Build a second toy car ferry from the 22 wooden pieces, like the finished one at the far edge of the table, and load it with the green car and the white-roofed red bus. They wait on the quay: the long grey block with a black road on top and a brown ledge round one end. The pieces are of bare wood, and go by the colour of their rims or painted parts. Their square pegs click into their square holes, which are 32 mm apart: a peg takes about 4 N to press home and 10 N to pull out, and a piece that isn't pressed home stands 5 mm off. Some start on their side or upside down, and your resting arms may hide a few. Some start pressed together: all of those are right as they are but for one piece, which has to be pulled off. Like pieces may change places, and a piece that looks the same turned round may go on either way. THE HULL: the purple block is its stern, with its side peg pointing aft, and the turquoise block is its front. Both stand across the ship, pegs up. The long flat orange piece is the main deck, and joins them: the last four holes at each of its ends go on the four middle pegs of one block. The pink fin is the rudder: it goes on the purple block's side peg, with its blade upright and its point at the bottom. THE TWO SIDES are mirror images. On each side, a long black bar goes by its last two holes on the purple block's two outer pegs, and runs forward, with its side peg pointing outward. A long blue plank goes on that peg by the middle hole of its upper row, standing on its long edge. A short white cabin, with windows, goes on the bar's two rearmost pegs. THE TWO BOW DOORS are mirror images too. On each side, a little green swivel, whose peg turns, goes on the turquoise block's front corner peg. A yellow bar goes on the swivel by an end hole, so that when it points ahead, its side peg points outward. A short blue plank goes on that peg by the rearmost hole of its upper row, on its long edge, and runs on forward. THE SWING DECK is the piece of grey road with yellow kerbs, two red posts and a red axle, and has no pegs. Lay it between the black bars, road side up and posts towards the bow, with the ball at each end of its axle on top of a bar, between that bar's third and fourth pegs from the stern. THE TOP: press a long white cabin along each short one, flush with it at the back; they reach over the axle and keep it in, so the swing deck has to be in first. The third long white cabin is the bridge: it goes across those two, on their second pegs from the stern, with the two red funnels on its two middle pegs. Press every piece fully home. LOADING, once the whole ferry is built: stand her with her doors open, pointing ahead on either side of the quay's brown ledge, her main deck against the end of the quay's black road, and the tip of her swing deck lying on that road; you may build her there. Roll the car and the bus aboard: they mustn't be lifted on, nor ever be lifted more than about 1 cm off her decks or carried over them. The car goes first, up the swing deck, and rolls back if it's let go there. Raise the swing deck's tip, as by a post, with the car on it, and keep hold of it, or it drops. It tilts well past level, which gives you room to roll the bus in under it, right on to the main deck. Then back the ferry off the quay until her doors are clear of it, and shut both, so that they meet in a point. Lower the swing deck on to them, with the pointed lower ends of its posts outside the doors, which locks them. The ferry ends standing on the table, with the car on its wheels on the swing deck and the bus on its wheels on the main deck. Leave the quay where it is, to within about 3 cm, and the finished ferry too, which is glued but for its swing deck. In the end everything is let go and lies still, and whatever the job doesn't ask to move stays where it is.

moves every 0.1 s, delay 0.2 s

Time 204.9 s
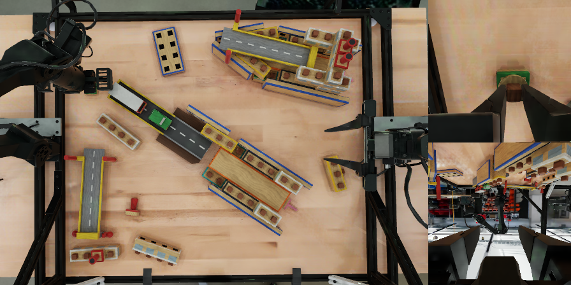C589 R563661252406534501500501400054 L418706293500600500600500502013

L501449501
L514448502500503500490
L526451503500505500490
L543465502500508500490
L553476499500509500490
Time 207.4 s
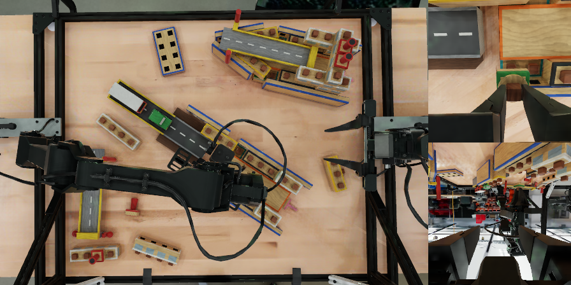C589 R563661252406534501500501400054 L501689233500600500584500446013

hold
hold
hold
hold
L500502499
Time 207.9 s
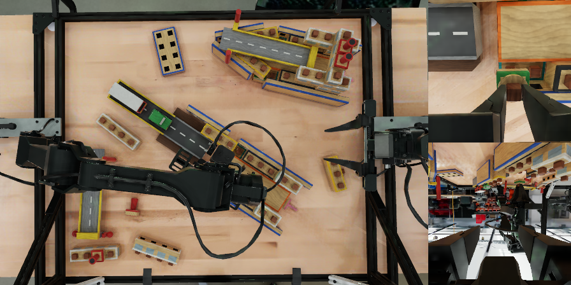C589 R563661252406534501500501400054 L501691233500600500584500446013

L500504499
L500506500
L501506501
L500507500
L500508500
L501508500
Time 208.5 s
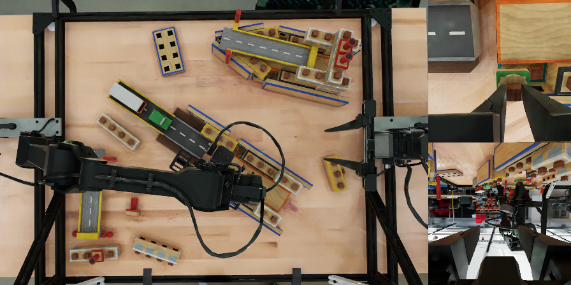C589 R563661252406534501500501400054 L501693233500600500584500446013

L500507500
L500508501
L500509500
L500505500
L500504500
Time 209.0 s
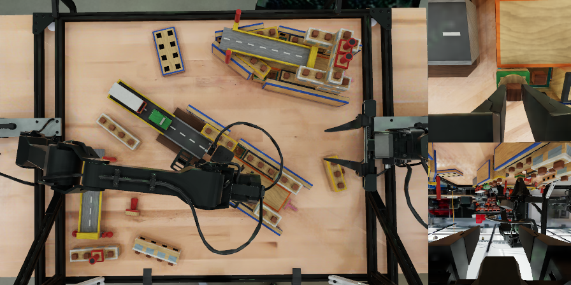C589 R563661252406534501500501400054 L501697233500600499584500446013

L499505500
L499506500
L500504501
L499505500
L499506501500501501490
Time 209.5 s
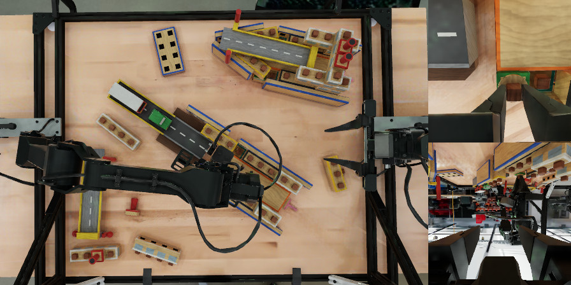C589 R563661252406534501500501400054 L501699233500600499584500446013

L499506501
L499505500
L498506501501500502490
L498506501
L498506500
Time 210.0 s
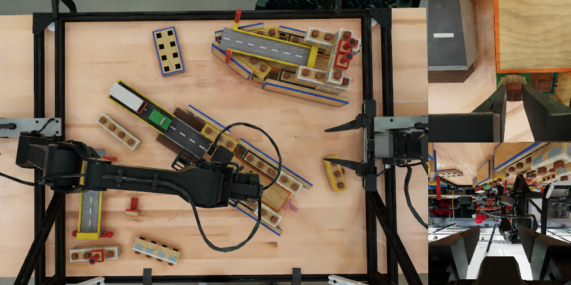C589 R563661252406534501500501400054 L501700233500600499584500446013

L497508501
L497510501500500503490
L496511501500500504490
L500500500500500500490
L500500500
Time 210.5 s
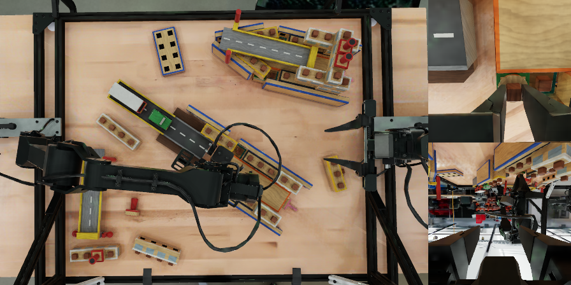C589 R563661252406534501500501400054 L501700233500600500584500446013

L499504500
L499504501
L499503501
L498503500
L499501500
L499502500500500501524
L500502500500500501524
L499501501500500501519
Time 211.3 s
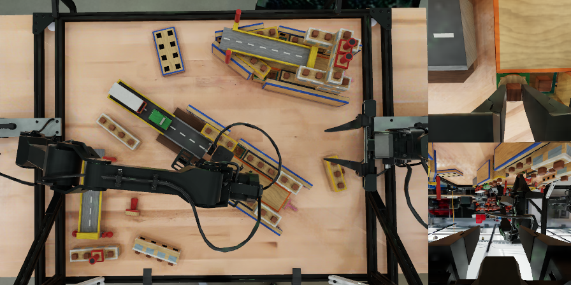C589 R563661252406534501500501400054 L501700233500600500584500446016

L500501500
hold
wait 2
L500486501
L499473501
L498468517500496500540
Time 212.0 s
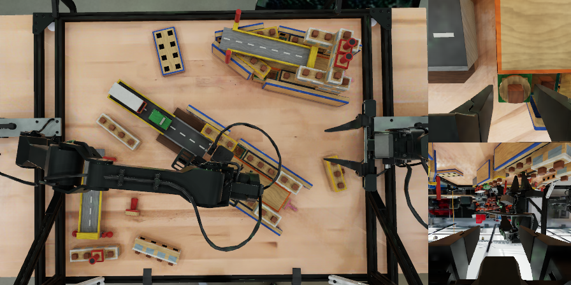C589 R563661252406534501500501400054 L502699233500600500584500446035

L498471534500492500540
L495478549500488500532
L492482555501487500512
L488485558501486500500
L486486558500486501500
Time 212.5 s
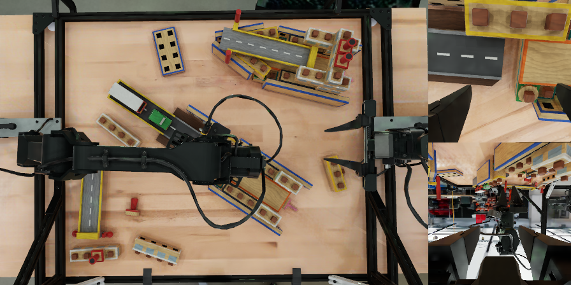C589 R563661252406534501500501400054 L499686250499600500591501458078

L484489557500486500500
L482493558500485500500
L482500558501485500500
L483506558501485500500
L484513556500485500500
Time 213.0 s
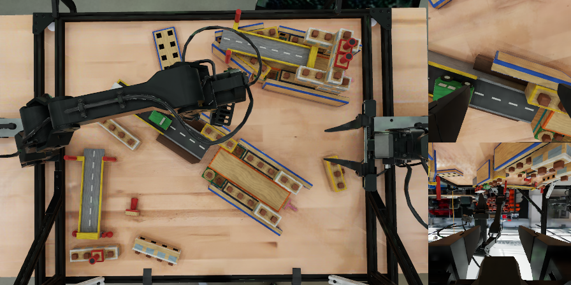C589 R563661252406534501500501400054 L490681279499600500599501483079

L484518555500485500500
L482524554500486501500
L481526552500487501500
L478526550500487500500
L475525549501487500500
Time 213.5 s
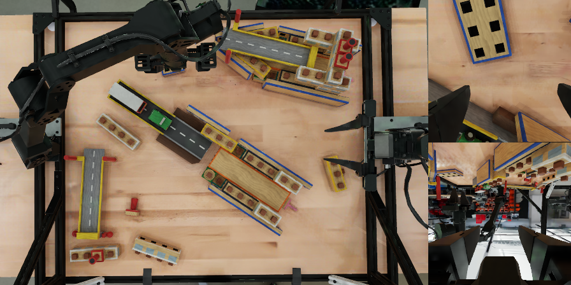C589 R563661252406534501500501400054 L481691306498600499600502508079

L478520537500490500500
L483514527500493500500
L492508512500497500500
L497503504
hold
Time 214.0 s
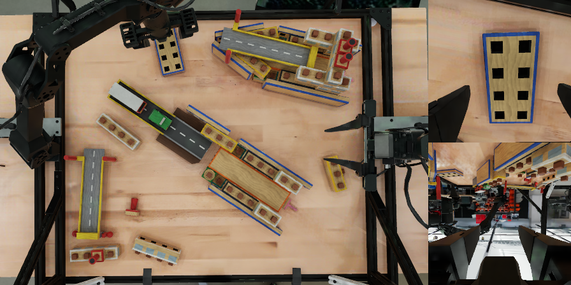C589 R563661252406534501500501400054 L471700323498600500597502524079

hold
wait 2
L501509499
L502518499500499499500
L502523500
L501524500
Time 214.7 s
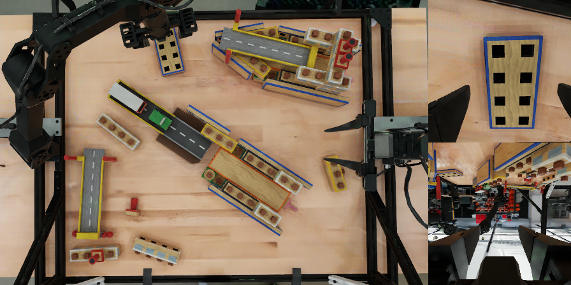C589 R563661252406534501500501400054 L471703323499600500597501524079

L500520501
L500517500
L500508500
L500503500
L500500500500500500460
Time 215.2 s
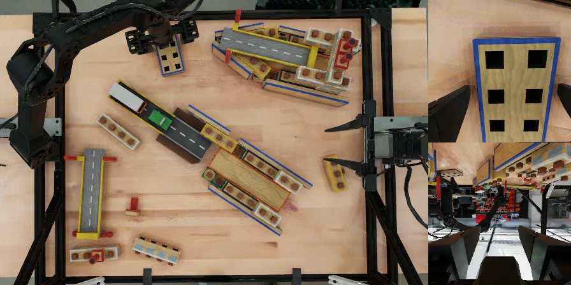C589 R563661252406534501500501400054 L472712322499600500597501524079

L500500501500500500460
L500500500500500500460
L500500500500500500460
L500500500500500500460
L500500500500500500460
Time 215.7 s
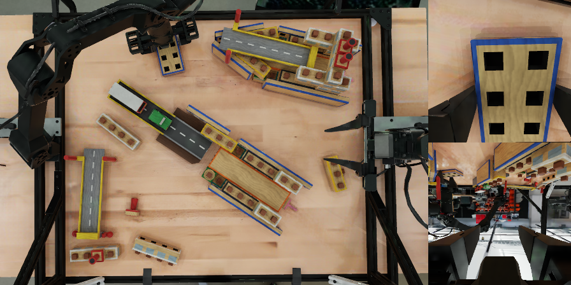C589 R563661252406534501500501400054 L472712322499600500597501524063

hold
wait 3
R497490503494502497490 L500488500
R494479506489505493490 L501475500
R485464510480509490494 L512463501501499494490
R477458513474512487500 L523458502502499488490
